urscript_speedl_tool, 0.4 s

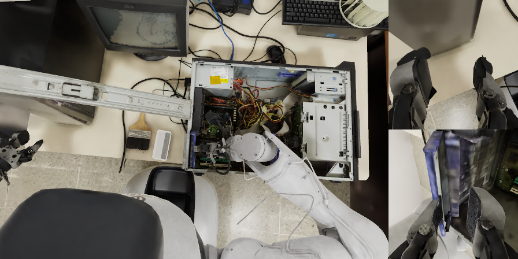R 19 839 41, -69 73 4, 73 69 -3, 27. L -560 820 75, 37 59 72, 90 -1 -44, 45. Camera 1025, 1 99 13, 100 -1 0

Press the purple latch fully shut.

speedl(in_tool([0.002, 0.015, 0.001, 0.10, 0.00, -0.01]), a=5) # right
rq_move(199) # right
speedl(in_tool([0.000, 0.000, 0.000, 0.00, 0.00, 0.00]), a=5) # left
rq_move(161) # left
